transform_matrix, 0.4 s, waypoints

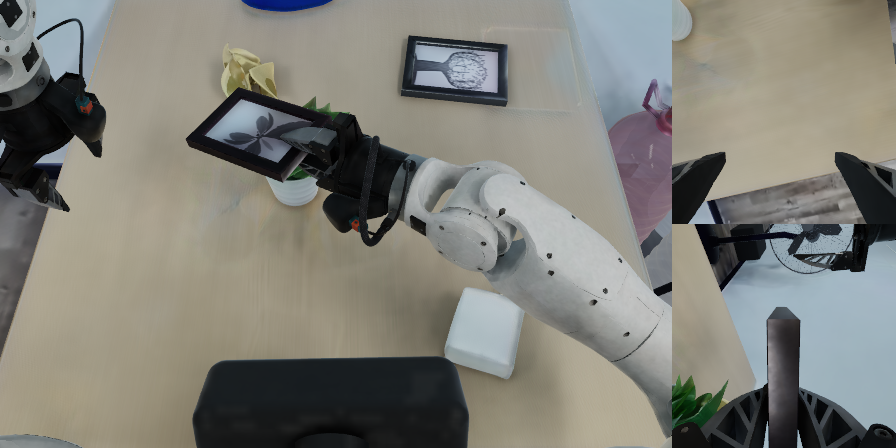R 460 57 288, 51 84 -17, 12 12 98, 14. L 407 317 291, 1 -1 -100, -97 26 -1, 79. Camera -6 -6 847, 53 2 -85, 1 -100 -1
right matrix: -0.849 0.124 0.514 0.460 0.527 0.122 0.841 0.057 0.041 0.985 -0.169 0.288; gripper: 0.014
left matrix: -0.260 -0.965 0.006 0.407 -0.965 0.260 -0.006 0.317 0.004 -0.008 -1.000 0.291; gripper: 0.079

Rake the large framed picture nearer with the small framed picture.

right matrix: -0.720 0.190 0.668 0.555 0.694 0.186 0.695 0.010 0.008 0.964 -0.266 0.256; gripper: 0.000
left matrix: -0.259 -0.966 0.007 0.407 -0.966 0.259 -0.006 0.317 0.004 -0.008 -1.000 0.291
